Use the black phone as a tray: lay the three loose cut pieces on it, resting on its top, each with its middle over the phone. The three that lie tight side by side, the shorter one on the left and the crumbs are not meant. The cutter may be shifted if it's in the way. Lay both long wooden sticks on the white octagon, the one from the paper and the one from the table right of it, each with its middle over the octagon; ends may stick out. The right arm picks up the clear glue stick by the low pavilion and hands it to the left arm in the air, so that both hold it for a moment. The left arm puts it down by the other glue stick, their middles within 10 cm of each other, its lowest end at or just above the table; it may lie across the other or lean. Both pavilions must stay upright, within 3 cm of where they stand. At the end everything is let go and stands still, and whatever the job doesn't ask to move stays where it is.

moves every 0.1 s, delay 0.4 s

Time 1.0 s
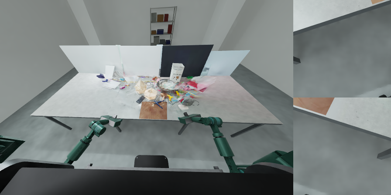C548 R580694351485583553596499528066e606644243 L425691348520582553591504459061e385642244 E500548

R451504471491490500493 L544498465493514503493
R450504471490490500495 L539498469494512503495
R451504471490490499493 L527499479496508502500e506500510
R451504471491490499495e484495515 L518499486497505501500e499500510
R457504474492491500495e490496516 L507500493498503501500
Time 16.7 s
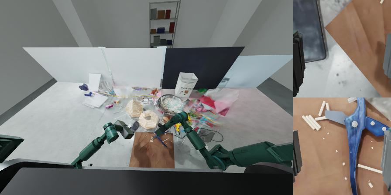C547 R518696321473596509577515562047e580638260 L456689321526593526570501429047e393642252 E500548

R500518500e500519499 L500518500e499518499
R500518500e500519499 L500518500e499518499
R500518500e501519499 L500518500e499518498
R500518500e501518499 L500518500e499518498
R500517501e501518499 L500518500e499518499
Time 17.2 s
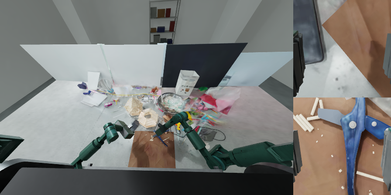C548 R515697318473596510577515562047e576638256 L452689318526593526570501428047e389642249 E500548

R500517501e501519499 L500518500e499518499
R500518500e501519498 L500518500e499519499
R500512500e501513498 L500512500e499512499
R500506500e501507499 L500506500e499506499
R500503500e501504499 L500503500e499504499
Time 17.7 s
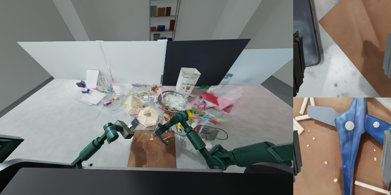C548 R519700320473596510577515562047e581640259 L457692320526593526570500428047e394644252 E500548

R500503500e501505498 L500503500e499504499
R500503500e500506499 L500503500e500505499
R500503500e501505499 L500503500e499505499
R500503500e501504499 L500502500e499504499
R500503500e500505499 L500503500e499505499
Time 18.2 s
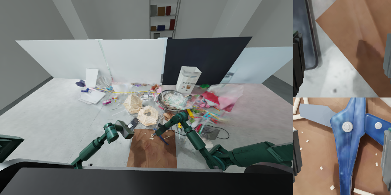C548 R523696318473596510578515561047e584637256 L461689319527593526569500428047e397641250 E500548

R499503500e500506499 L500503500e500506499
R500504500e500505499 L500503500e499505499
R500503500e501504498 L500503499e499504499
R500503500e501505499 L500503499e499505499
R500503500e501506499 L500503500e500506500
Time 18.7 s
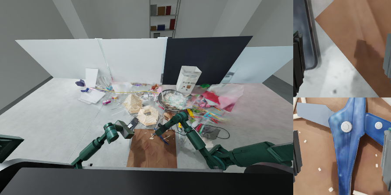C547 R522695323473596509576515563047e585636263 L460688322526593527571500429047e398640253 E500548

R500502500e501504498 L500502500e499504499
Re501502498 Le499502499
Re501502499 Le499502499
Re501502499 Le499502499
Re500502499 Le499502499
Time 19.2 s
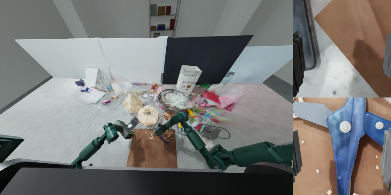C548 R520698321473596510577515562047e581639259 L458690321526593526570500428047e394643252 E500548

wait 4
R502503496500500497500
R504506492500500493500
R506508488500500488500
R508509487500499486500e496497511
R504511492500499491500e503499513
R501513497500499495500
R501514500
R499514501
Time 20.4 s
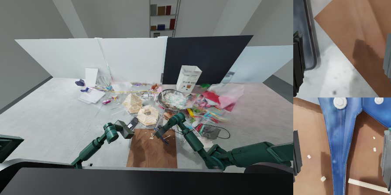C548 R522701316488599509578504562047e579638259 L458690321526593526570500428047e394643252 E500548

R499511501500500500493e509501509
R500508501500500500493e510501511
R501505502500500500460
R500502500500500500460
R500500500500500500468
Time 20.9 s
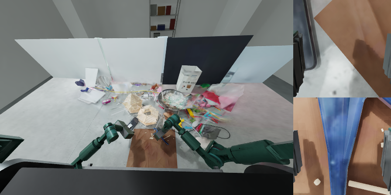C548 R522708315493599508578501562044e580638262 L458690321526593526570500428047e394643252 E500548

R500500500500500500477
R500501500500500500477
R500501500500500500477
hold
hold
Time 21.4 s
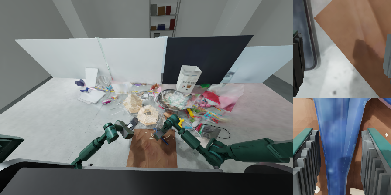C548 R523709315493599508578500562024e582638264 L458690321526593526570500428047e394643252 E500548

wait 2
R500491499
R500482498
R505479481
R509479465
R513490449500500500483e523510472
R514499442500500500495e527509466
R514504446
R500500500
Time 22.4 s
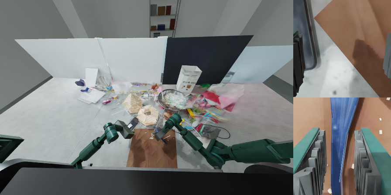C548 R524700308492599509578500562005e584639261 L458690321526593526570500428047e394643252 E500548

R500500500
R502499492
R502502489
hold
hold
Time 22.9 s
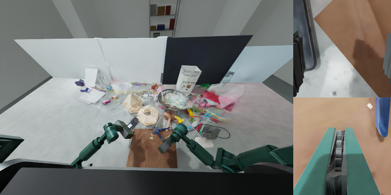C548 R527699295492599510578500562000e591642251 L457690321526593526570500429047e394643252 E500548

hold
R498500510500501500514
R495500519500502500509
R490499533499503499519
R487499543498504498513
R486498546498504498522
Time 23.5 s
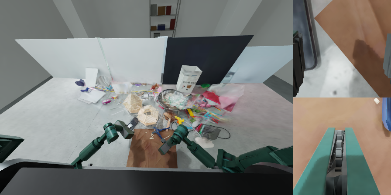C548 R528700292493599509579500562005e589641252 L458690321526593526570500428047e394643252 E500548

R486498544498504499515e481486542
R490498532499503500512e490489534
R494498521500502499505
R497500509
R499499503
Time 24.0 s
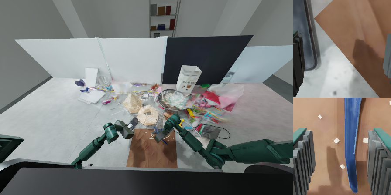C548 R522700312496600505583500556038e581638265 L458690321526593526570500428047e394643252 E500548

hold
hold
hold
hold
R500507500
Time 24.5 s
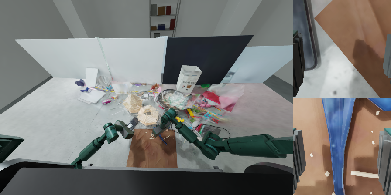C548 R521699318498600505584499555043e578635272 L458690321526593526570500428047e394643252 E500548

R499513500500499501500
R499518499
R498520499
R499517499499500500500e504499508
R500512500e506499510
R500509500500499500496
R500506500
R500504500500500500460
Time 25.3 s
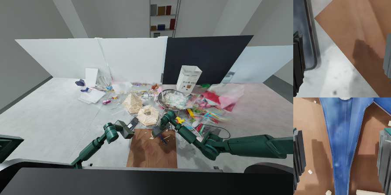C548 R520708317496600504583501555043e578635272 L458690321526593526570500428047e394643252 E500548

R500501500500500500460
R500500500500500500470
R500501500500500500476
R500501500500500500476
R500500500500500500476
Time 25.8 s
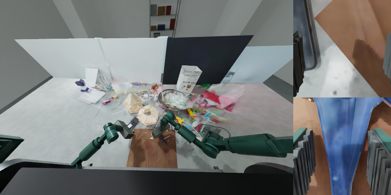C548 R520710318496600505583500555025e580635274 L458690321526593526570500428047e394643252 E500548

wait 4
R500495500
R500490500
R500483500
R500478499
R502484486
R504492473e512507491
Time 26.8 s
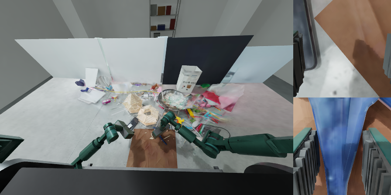C548 R521709317497600504583500555025e580635273 L458690321526593526570500428047e394643252 E500548

R506498461e515509484
R507501457
R508501456
R507501456
R506503460
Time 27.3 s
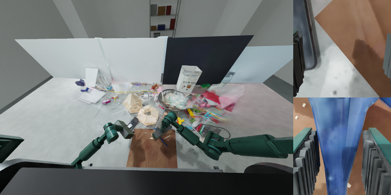C548 R521701310496600505583501555025e583637271 L458690321526593526570500428047e394643252 E500548

R506506465
R504515480
R501522493
R500518499
R501513500
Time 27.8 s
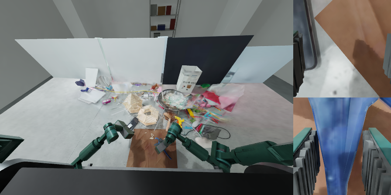C548 R524702286496600505583501556025e589641257 L458690321526593526570500428047e394643252 E500548

R500506500e502500505
Re501500505
hold
hold
hold
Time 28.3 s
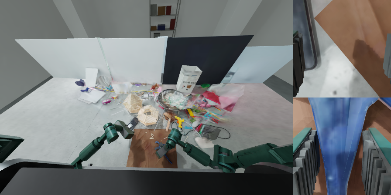C548 R525710284496600504583501555025e591642254 L458690321526593526570500428047e394643252 E500548

hold
R500500500500500500514 L496494501500505500500
R500500500500500500512 L493488503500510501500
R500492500500500500509 L485474505500521503492
R500484500 L479462506499530504493
R498473504 L475457509499532504493
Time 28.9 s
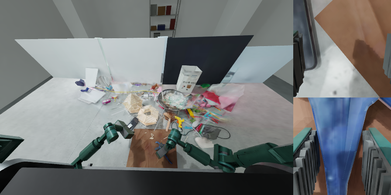C548 R525710284497600504583500556028e592642255 L458690320527593525567500426047e393643256 E500548

R497464507500501500500 L475455509499534505495
R491474520505515502500 L477459509499531504494
R486489532510528504500 L480463508499527503495
R483497540512531504495 L488475506499518502500
R480499543513532504495e475493500 L492485504500510502500
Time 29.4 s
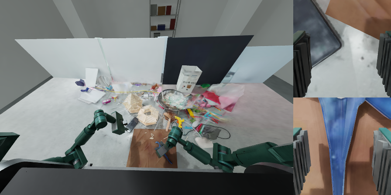C548 R525701285497600505583500555037e590641256 L448673323529595510527502404038e386640273 E500548

R480500545513533504495e472491505 L496494501500505501500
R480499546513533504500
R480499544512532504500
R479498544512532504500
R487507535509523503500e476484525
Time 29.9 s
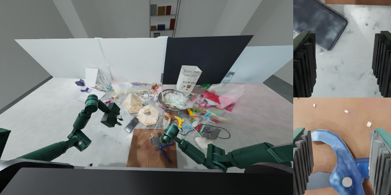C548 R517696304499597526600500505032e579638255 L440659326527596498491501400033e384632292 E500548

R494515526506513502500e492490530
R502519518503506500500
R502517509
R502514504
R501511501e506500514
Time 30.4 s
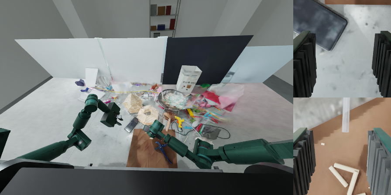C548 R509700327512590543588511453031e563630262 L440659326527596498490501400033e383632293 E500548

R500506500e506500513
R501501502
hold
hold
hold
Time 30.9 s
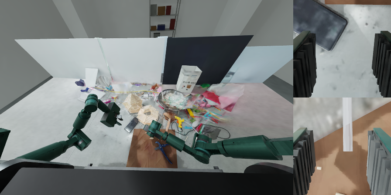C548 R509706329512589543587512452030e563629268 L440659326527596498490501400033e383632293 E500548

R500502501500500500485
R501503502500500500485
R502503502500500501493
R502503502e507501511
R501503503e506499514
R501503504500499500500
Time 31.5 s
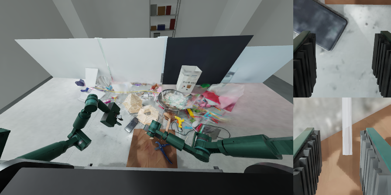C548 R509706329512589543587512452020e564629269 L440659326527596498490501400033e383632293 E500548

R501502502
R501503500
R500504500
R500504500e501498509
R500504500e502497510
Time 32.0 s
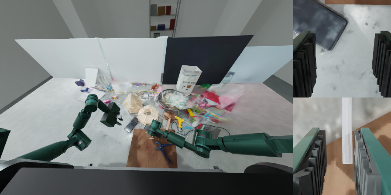C548 R510708331511589543587512452017e566629273 L440659326527596498490501400033e383632293 E500548

R500502501
R500502500
R500503500
R500503500
R500503500e501498507
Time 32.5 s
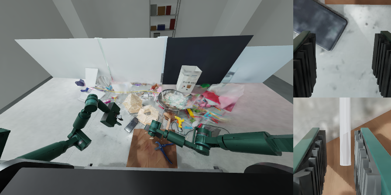C548 R510709331511590543587512453017e567628275 L440659326527596498490501400033e383632293 E500548

R500503500e501497508
R500503501
R500503501
R500500500
R500500500
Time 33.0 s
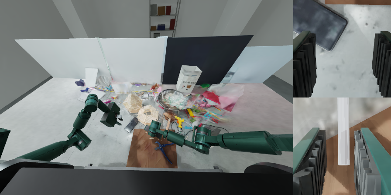C548 R510711330511590543587512453017e567628277 L440659326527596498490501400033e383632293 E500548

hold
hold
R500501500500500500492
R500501500500500500492
R500501500500500500488
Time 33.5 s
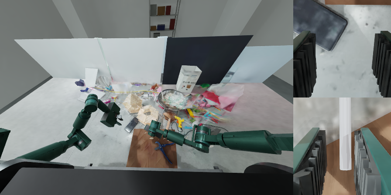C548 R510711331511589544587513453017e567627278 L440659326527596498490501400033e383632293 E500548

R499501500500500500491
R499501500500500500494
R500501500500500500494e501498505
R500500500500500500494e501499505
hold
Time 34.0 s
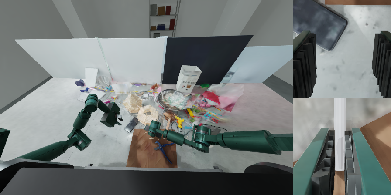C548 R510711331511589544587512453007e567627278 L440659326527596498490501400033e383632293 E500548

hold
hold
R499495498
R498490496
R500486487
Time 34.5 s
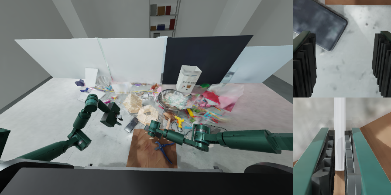C548 R510711331511589544587512453007e567627279 L440659326527596498490501400033e383632293 E500548

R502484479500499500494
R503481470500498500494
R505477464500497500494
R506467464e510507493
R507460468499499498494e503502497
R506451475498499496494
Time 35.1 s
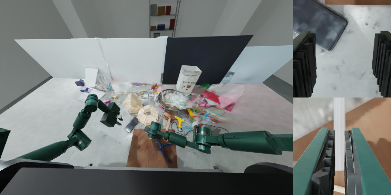C548 R510703323510589544588513453007e569629276 L440659326527596498490501400033e383632293 E500548

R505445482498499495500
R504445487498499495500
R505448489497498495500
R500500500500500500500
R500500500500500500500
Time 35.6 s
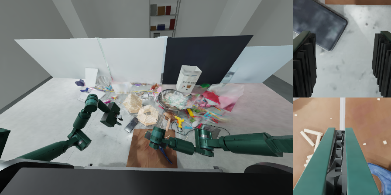C548 R514683308513590542589508455000e571631273 L440659326527596498490501400033e383632293 E500548

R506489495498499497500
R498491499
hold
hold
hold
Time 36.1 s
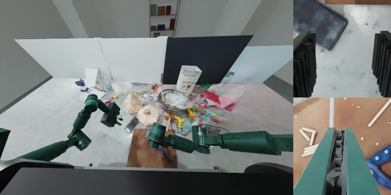C548 R514667305516590540590504457000e567628276 L440659326527596498490501400033e383632293 E500548

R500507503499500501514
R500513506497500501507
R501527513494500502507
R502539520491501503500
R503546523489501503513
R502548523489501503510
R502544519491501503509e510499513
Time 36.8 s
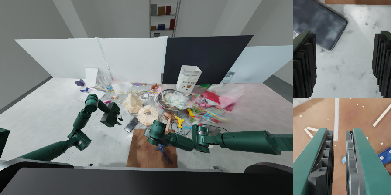C548 R514674308514592536590503457009e568628277 L440659326527596498490501400033e383632293 E500548

R502538513494501502505e507498511
R501528508497501501500
R500520502
R500514500
R500510500
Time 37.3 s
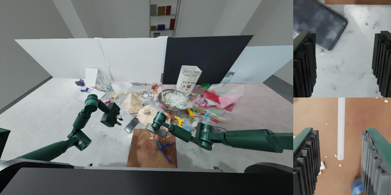C548 R516698318510598519589500455026e573629281 L440659326527596498490501400033e383632293 E500548

R500506500
hold
hold
hold
R501502500500500500490
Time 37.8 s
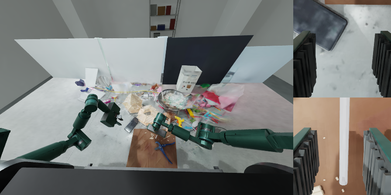C548 R516704319510598519589500455026e574629282 L440659326527596498490501400033e383632293 E500548

R500503500500500500490
R500504500500500500495
R500503500
R500503499
R501504499
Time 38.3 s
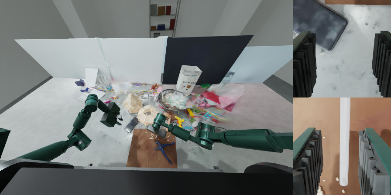C548 R516705319510598519589500455018e574629281 L440659326527596498490501400033e383632293 E500548

R501505500e503498506
R500503500e503498508
R500502500
R500504500
R500505500
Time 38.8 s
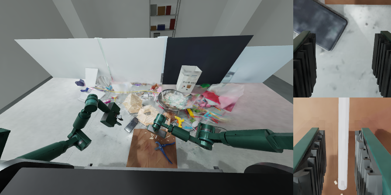C548 R515707317509598518589500455017e574629281 L440659326527596498490501400033e383632293 E500548

R500503500
R500503500
R500504500
R500504500
R500503500e502498506
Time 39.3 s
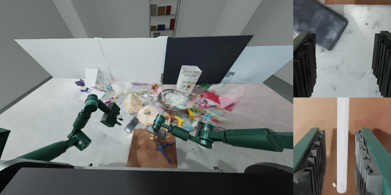C548 R516709318510598518589500455017e574629283 L440659326527596498490501400033e383632293 E500548

R500502500e502498507
R500502501
R500503501
R500503500
R500503500
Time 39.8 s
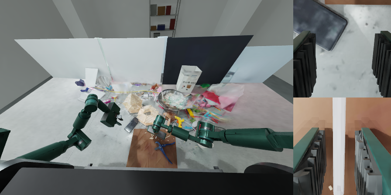C548 R515710318509598518589500455017e574628283 L440659326527596498490501400033e383632293 E500548

R500503500
R500503500
R500503500
R500500500
R500500500
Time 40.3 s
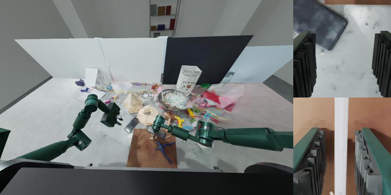C548 R516712318510598518589500455017e575628284 L440659326527596498490501400033e383632293 E500548

hold
hold
R500500500500500500492
R500500500500500500492
R500500500500500500487
